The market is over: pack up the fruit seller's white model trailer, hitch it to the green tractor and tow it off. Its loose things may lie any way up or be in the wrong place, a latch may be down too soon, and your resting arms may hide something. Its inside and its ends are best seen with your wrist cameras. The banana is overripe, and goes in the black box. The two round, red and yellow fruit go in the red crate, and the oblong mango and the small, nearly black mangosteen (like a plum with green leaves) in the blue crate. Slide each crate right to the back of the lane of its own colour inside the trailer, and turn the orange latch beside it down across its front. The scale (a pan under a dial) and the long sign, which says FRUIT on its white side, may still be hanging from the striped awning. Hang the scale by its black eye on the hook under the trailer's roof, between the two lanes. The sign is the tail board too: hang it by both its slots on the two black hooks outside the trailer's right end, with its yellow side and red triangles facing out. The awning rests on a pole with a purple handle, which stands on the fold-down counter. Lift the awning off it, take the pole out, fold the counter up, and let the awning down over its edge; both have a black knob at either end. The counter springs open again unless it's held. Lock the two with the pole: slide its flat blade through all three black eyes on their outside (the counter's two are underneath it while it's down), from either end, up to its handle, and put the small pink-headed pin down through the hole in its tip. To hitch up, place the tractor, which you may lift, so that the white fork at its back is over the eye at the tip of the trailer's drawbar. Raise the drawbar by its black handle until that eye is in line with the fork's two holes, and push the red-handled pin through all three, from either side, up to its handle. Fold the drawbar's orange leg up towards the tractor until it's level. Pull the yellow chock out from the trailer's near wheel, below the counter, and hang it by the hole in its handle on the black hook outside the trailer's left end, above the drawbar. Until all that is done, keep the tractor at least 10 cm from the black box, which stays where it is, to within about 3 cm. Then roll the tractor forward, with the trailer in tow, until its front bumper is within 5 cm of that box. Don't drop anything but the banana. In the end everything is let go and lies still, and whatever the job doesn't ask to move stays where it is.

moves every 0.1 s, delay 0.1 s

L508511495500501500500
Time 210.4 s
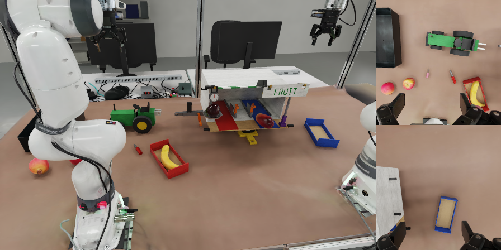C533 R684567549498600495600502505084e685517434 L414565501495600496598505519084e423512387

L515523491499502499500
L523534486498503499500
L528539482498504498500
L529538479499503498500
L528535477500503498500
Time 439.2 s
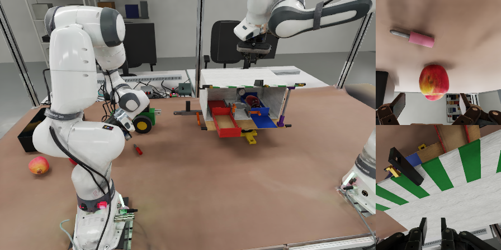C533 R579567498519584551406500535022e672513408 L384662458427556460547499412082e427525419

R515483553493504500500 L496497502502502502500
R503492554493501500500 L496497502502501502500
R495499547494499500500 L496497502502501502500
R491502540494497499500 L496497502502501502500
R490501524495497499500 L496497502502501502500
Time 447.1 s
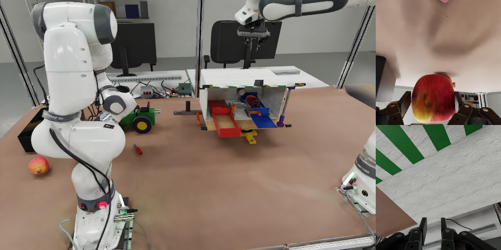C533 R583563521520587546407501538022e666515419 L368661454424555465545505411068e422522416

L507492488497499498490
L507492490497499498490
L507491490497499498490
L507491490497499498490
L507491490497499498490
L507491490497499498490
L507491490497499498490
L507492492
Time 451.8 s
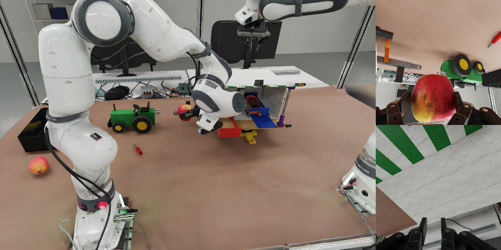C533 R583563521520587546407501538022e666515419 L508626476458553574414503450068e447517393

L606495530499529499490
L599496528499527499490
L594497526498525499490
L579502525498521500490
L567506524499517499490
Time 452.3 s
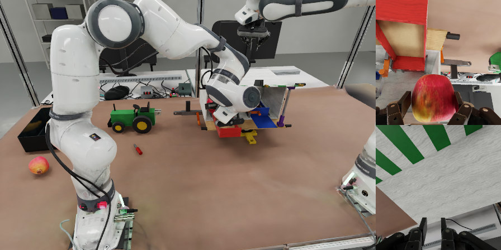C533 R583563521520587546407501538022e666515419 L540619482486553584402502482067e452521398

L548515529499512499490
L535523533499508499490
L523529538498505499490
L515533542498503499490
L511534544498502498490
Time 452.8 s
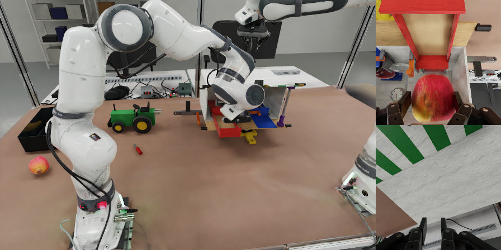C533 R583563521520587546407501538022e666515419 L550621489493552585400501491067e456525404

L510534544498502498490
L510537540499502498490
L510540537499502498490
L511545529499502498490
L512548522499501497490
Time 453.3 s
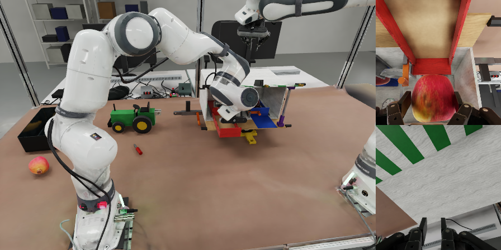C533 R583563521520587546407501538022e666515419 L550630500493552585400499493067e460530411

L512549517499501496490
L512549514499501496490
L511538512500500496490
L510528512500500495490
L510518511500500495490
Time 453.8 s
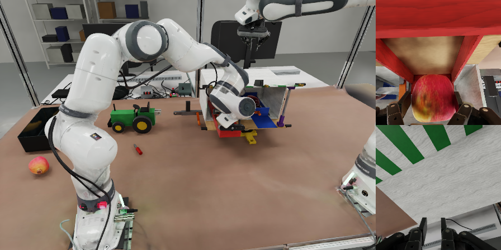C533 R583563521520587546407501538022e666515419 L550641502493554584400499493067e463535416

L509513510501500496490
L509512510501501496490
L508513509501501496490
L507514509500500496517
L507514509500500496517
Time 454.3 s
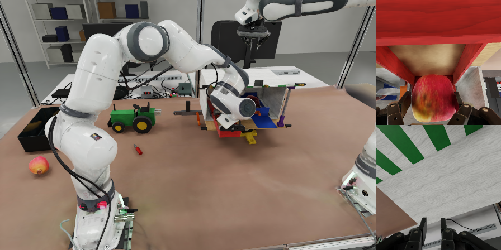C533 R583563521520587546407501538022e666515419 L551641502494553584400499493067e463536416

L507514509500500496517
L507514509500500496512
L507515508500500496500
L507515508500500496500
L506514507500500497500
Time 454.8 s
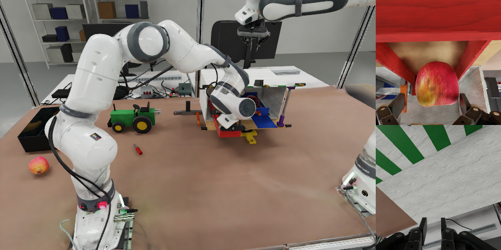C533 R583563521520587546407501538022e666515419 L551641503494553584400500493084e464536417

L506513507
L507512506
L506511506
L506511506
L506511506
L506511506
L506511506
L505511505
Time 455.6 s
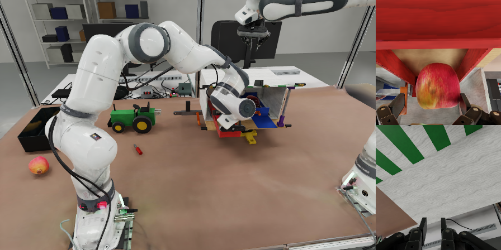C533 R583563521520587546407501538022e666515419 L552642503494553585400501493084e464537417

L504509503
L504506501
L502501501
L501498500
L500496500
